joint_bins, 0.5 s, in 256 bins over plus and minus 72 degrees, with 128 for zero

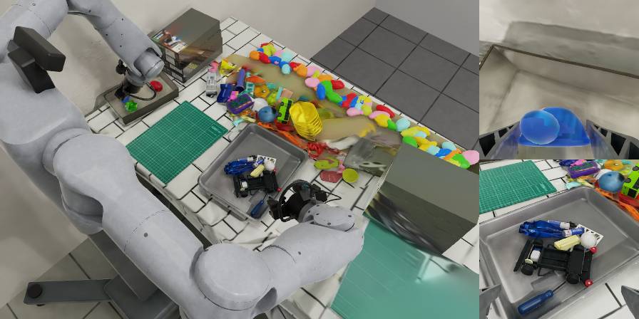R joints -14 0 -17 -83 58 -15 59, 357 -353 188, 34 72 -60, 91 -43 -1, 78. L joints -7 -70 77 -79 119 -40 37, 345 373 28, -23 49 -84, 96 23 -13, 43. Camera -79 -604 1050, 41 39 -82, 69 -73 0

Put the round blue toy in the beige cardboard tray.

128 128 128 128 128 128 128 255 128 128 128 128 128 128 128 235
